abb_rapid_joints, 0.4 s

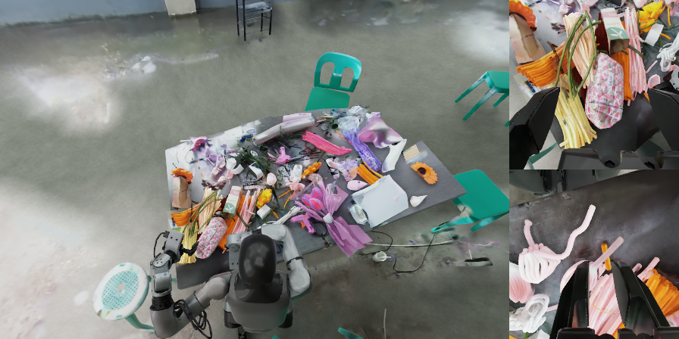R joints -107 0 90 10 1 5 76, 155 101 61, -6 -5 -100, -5 100 -5, 19. L joints 60 57 108 -32 -83 64 -46, 152 288 256, 75 -27 -60, -32 -95 3, 82. Camera -109 14 1199, 54 3 -84, 6 -100 0
T_ROB_R: MoveAbsJ [-106.6,0.3,90.3,9.8,0.7,5.2,75.6], vmax, fine, tool0;
T_ROB_R: g_MoveTo 19.0;
T_ROB_L: MoveAbsJ [60.4,57.1,108.3,-32.1,-82.6,63.9,-45.8], vmax, fine, tool0;
T_ROB_L: g_MoveTo 81.8;

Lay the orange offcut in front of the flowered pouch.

T_ROB_R: MoveAbsJ [-108.4,5.5,92.3,20.8,-0.8,-7.5,74.9], vmax, fine, tool0;
T_ROB_R: g_MoveTo 19.5;
